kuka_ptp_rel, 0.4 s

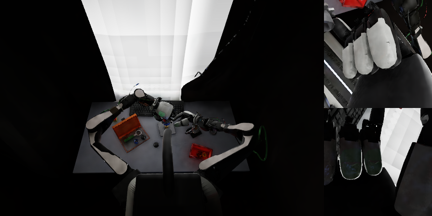R joints -46 -53 62 -15 17 38, 391 -65 148, -6 98 17, -81 -15 57, 54, tips 36 109 78, 40 32 87, 18 74 8, 34 71 -5, 48 69 -18. L joints -3 -71 73 112 -69 -29, 349 13 244, -38 2 -92, -28 -95 9, 30, tips 29 -97 89, 32 -44 95, 16 -73 20, 28 -76 2, 48 -71 -4. Camera -169 15 1170, 55 1 -83, 2 -100 0

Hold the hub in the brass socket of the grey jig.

R: PTP_REL {A1 -1.05, A2 -11.36, A3 18.98, A4 -12.97, A5 17.78, A6 6.68}
R: GRIP(52.6)
L: PTP_REL {A1 -0.12, A2 -14.61, A3 25.13, A4 0.20, A5 -9.24, A6 -10.52}
L: GRIP(15.4)
